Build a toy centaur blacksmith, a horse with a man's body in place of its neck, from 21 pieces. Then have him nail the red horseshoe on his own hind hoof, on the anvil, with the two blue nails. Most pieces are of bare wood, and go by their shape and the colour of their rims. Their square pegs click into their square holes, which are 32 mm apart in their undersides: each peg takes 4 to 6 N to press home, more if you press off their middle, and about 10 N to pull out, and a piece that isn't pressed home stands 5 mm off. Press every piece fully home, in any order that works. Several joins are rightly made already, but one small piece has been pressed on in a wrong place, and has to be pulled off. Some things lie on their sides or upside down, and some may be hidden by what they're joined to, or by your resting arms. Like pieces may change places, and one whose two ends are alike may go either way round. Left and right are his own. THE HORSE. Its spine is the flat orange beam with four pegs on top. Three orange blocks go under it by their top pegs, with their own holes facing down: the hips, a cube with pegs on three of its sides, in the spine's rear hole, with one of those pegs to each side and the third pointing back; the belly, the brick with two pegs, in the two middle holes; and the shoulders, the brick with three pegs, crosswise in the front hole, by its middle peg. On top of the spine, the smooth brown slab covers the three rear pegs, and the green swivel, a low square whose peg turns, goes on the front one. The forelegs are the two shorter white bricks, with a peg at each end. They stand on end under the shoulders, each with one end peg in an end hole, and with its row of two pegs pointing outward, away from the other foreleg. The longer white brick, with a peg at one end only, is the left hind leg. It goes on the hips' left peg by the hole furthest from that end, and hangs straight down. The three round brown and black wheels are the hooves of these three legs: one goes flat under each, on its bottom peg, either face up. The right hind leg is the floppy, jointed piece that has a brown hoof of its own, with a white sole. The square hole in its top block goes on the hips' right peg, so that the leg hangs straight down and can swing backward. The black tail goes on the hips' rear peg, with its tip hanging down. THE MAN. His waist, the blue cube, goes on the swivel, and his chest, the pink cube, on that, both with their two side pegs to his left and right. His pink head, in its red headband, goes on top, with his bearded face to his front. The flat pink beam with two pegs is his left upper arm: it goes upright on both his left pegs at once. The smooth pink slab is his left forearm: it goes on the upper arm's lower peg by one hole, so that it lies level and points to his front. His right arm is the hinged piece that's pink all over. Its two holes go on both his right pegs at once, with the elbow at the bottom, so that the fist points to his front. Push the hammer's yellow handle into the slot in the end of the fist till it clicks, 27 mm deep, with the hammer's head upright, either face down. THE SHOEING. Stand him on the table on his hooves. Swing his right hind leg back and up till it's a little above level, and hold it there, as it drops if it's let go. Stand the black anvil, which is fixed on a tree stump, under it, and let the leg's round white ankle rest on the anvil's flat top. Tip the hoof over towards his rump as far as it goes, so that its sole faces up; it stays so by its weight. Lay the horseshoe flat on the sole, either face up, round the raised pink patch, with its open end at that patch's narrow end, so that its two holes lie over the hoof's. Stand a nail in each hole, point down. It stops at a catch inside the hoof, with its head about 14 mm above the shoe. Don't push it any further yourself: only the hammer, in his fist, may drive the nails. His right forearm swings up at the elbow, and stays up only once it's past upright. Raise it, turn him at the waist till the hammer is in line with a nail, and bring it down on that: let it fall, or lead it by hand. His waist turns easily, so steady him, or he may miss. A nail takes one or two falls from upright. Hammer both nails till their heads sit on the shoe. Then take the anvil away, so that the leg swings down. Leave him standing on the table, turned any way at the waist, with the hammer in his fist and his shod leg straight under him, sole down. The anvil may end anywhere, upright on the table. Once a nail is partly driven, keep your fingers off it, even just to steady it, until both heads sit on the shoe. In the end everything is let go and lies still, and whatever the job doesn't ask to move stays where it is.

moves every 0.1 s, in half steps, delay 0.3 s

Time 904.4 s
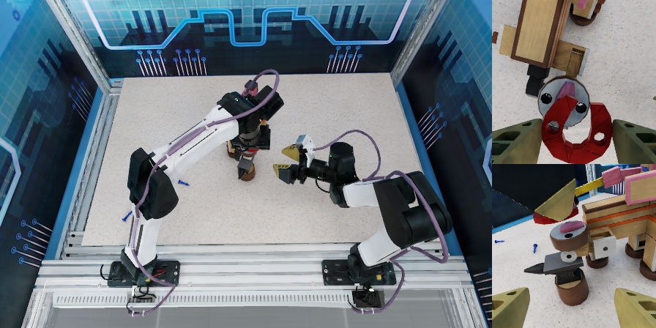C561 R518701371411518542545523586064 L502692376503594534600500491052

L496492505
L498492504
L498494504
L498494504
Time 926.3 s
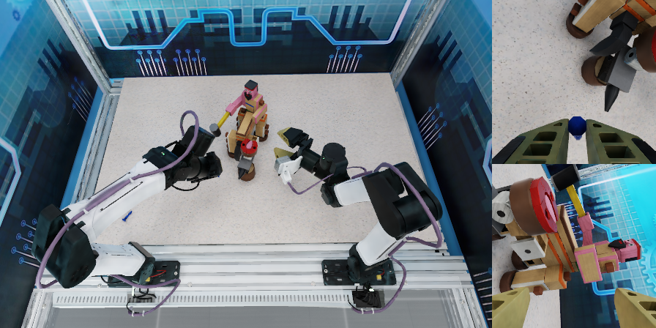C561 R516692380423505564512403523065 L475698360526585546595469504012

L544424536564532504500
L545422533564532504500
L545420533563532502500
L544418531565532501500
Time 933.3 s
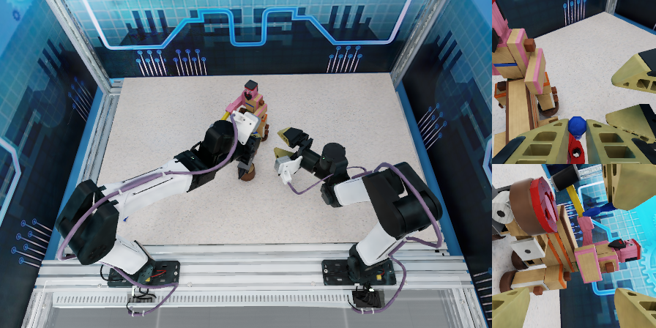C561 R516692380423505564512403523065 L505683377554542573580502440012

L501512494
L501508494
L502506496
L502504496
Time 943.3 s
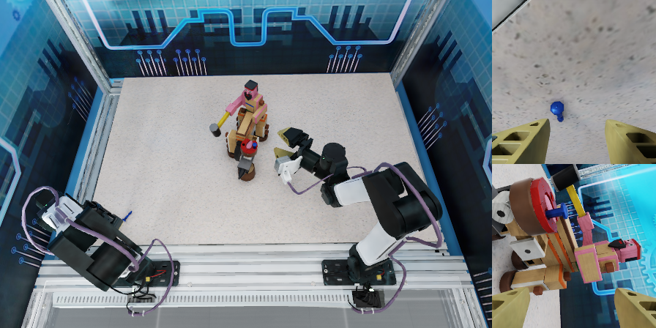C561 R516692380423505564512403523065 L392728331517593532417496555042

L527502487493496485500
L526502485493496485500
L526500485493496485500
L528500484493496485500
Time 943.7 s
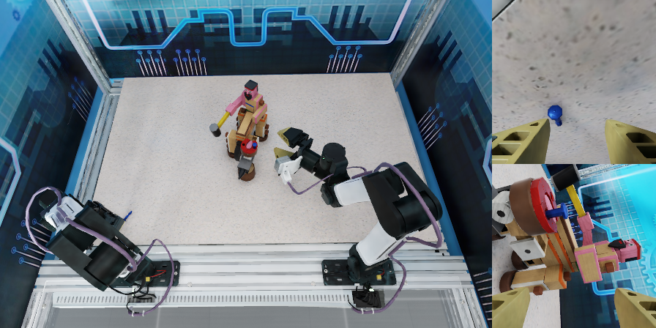C561 R516692380423505564512403523065 L393729331516593532416496555042

L528500484493496485500
L528500484493496485500
L528500484493496485500
L528500484493496485500
L528500484493496485500
L528500484493498485500
L528500484491498487500
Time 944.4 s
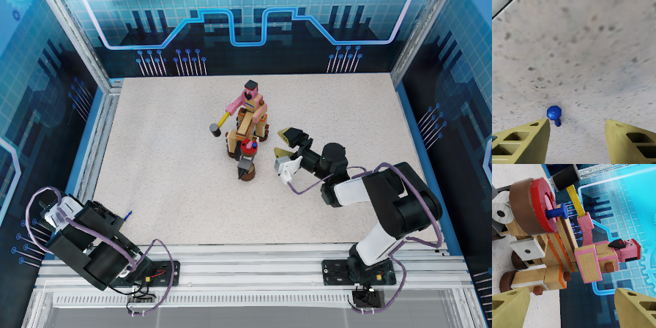C561 R516692380423505564512403523065 L392729332516593532416496554042

L525502484492500488500
L522502486494500490500
L522502486494500490500
L520500487494500490500
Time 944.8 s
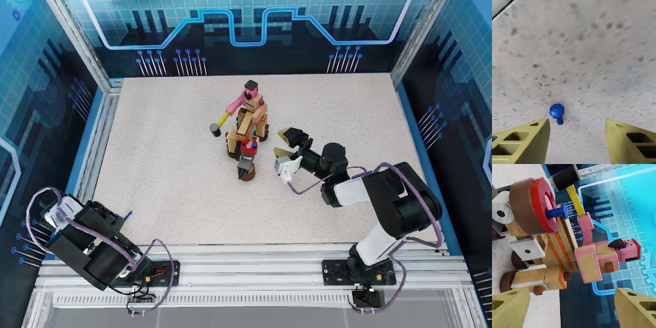C561 R516692380423505564512403523065 L393729332518593532416497553042

L519500485494500490500
L519500485494500490500
L519500485493500493500
L520500487493500493500
L519500485493500493500
L519500485493500493500
L517500486493500493500
L517500486493500493500
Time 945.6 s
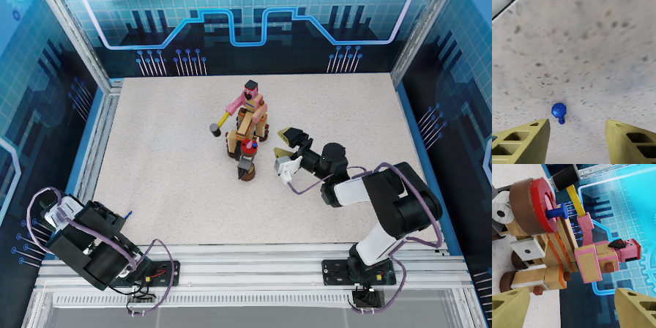C561 R516692380423505564512403523065 L394729331518593532415498553042

L517500486493500493500
L517500486493502493500
L517500486493502493500
L517500486493502493500
L517500486493502493500
L525504487493502493495
L530504491494500494495
L526512495
L518514498
L506514501
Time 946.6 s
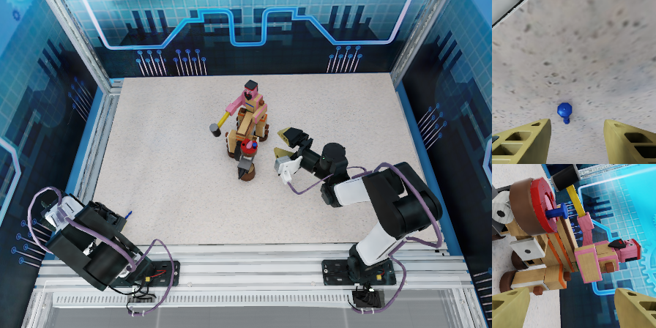C561 R516692380423505564512403523065 L395730331520593531416501554038

L499514506
L492516510
L493518512
L490514511
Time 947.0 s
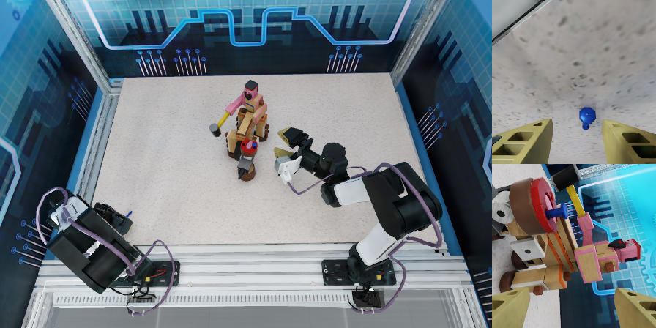C561 R516692380423505564512403523065 L400732330524593529416505554037

L489508509
L487504509503498505500
L487504506
L489504505
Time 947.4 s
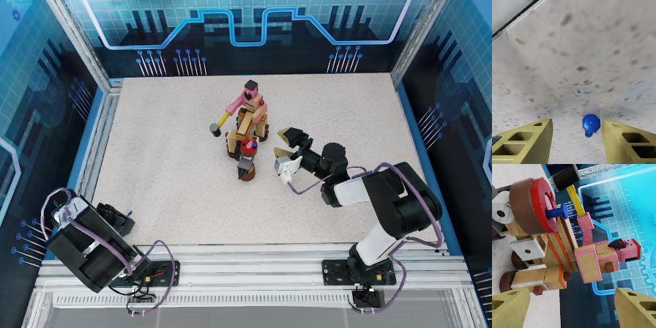C561 R516692380423505564512403523065 L400734331524593529416505554037

L491504504
L491502504
L491502504
L491502504
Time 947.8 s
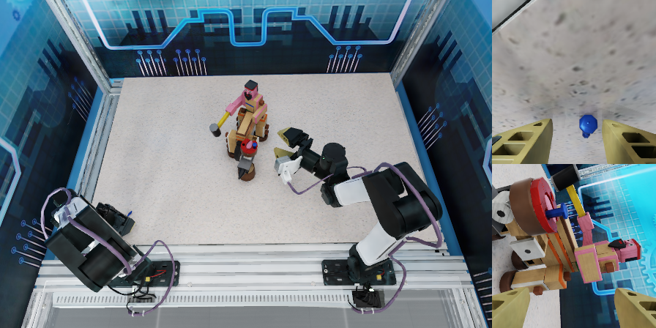C561 R516692380423505564512403523065 L400734331523593529416505553037

L491502504
L491502504
L492502505
L493502504
L497502502
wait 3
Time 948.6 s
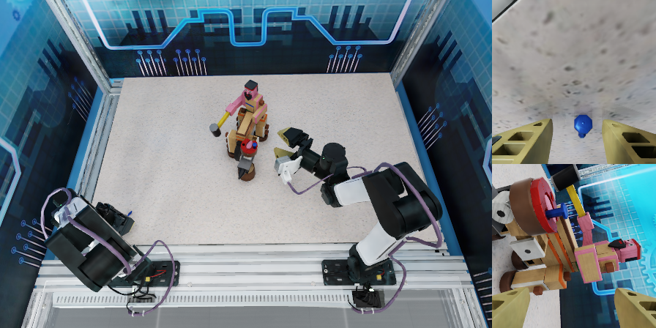C561 R516692380423505564512403523065 L399734332522593530416503554037

L497502499498500501495
L497502499498500501495
L497502499498500501494
L497500499498500501494
L497500499498500501494
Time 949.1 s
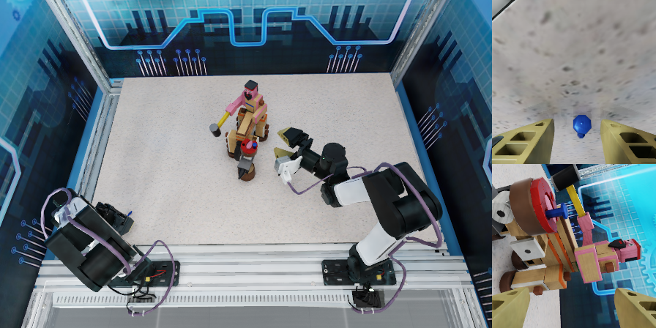C561 R516692380423505564512403523065 L399734332522593530416503554034

L497500499498500501494
L496500498498500501494
L496500498499500503494
L497498499499500503494
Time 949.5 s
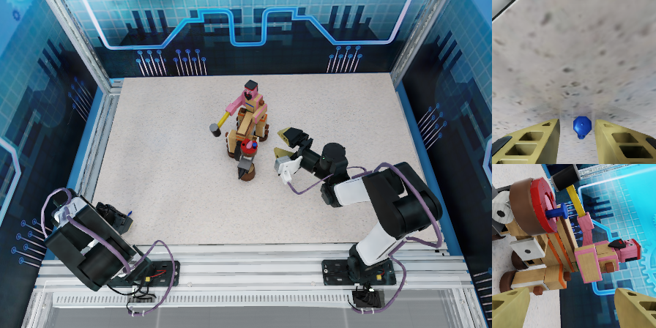C561 R516692380423505564512403523065 L399734332522593530416503554025

L497498499499500503494
L497498499499500503494
L497498499499500503494
L497498499499500503495
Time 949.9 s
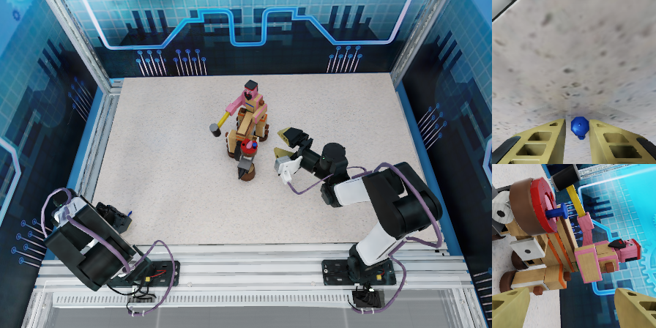C561 R516692380423505564512403523065 L399734332522593530416503554016

L497498499499500503495
L496498498499500503495
L497498499499500503507
hold
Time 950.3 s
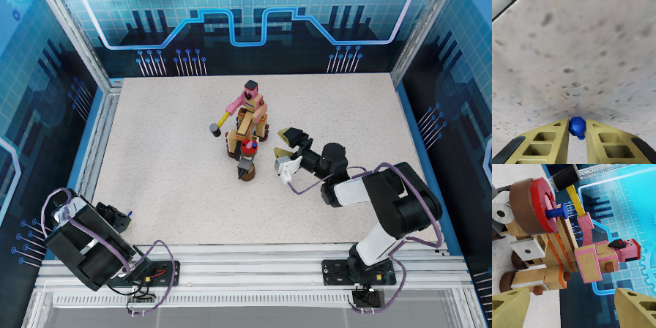C561 R516692380423505564512403523065 L399734332522593530416503554012

hold
hold
hold
hold
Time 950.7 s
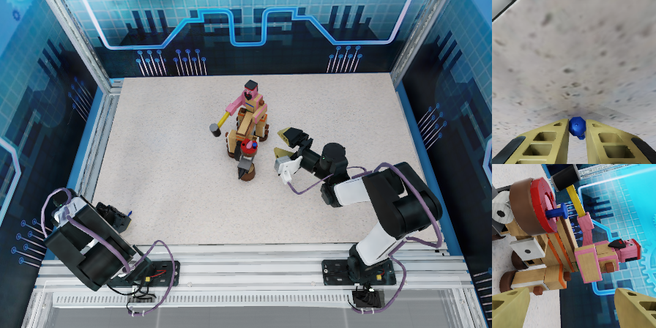C561 R516692380423505564512403523065 L399734332522593530416503554012

hold
hold
hold
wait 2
L500472500
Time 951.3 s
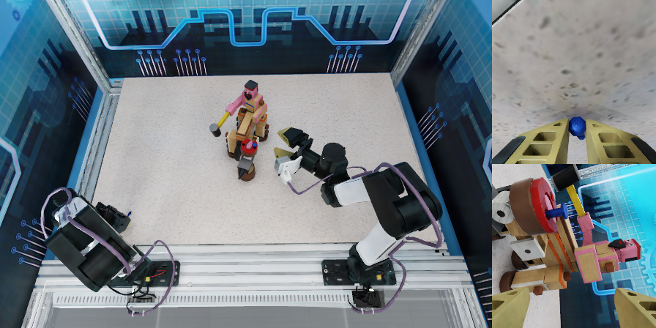C561 R516692380423505564512403523065 L399734331521593529416502554012

L500446500
L500416504501506502500
L503400508502514503500
L514428510502526506500
L521460510498538508500
L525484513499544513500
